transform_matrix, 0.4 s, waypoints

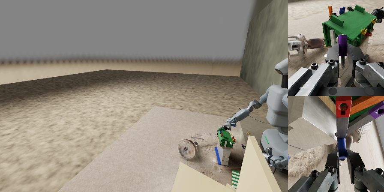R 486 -134 213, 50 79 -35, 49 7 87, 13. L 288 286 341, 69 -71 -16, -72 -69 -5, 12. Camera 602 1836 1219, 44 -86 -28, -89 -45 0
right matrix: -0.710 0.492 0.505 0.486 0.609 0.068 0.790 -0.134 0.354 0.868 -0.347 0.213; gripper: 0.013
left matrix: 0.073 -0.723 0.687 0.288 -0.155 -0.689 -0.708 0.286 0.985 -0.055 -0.163 0.341; gripper: 0.012

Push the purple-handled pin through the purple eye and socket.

right matrix: -0.707 0.486 0.514 0.486 0.614 0.060 0.787 -0.128 0.352 0.872 -0.341 0.214; gripper: 0.000
left matrix: 0.072 -0.723 0.687 0.288 -0.156 -0.689 -0.708 0.286 0.985 -0.056 -0.163 0.341; gripper: 0.000
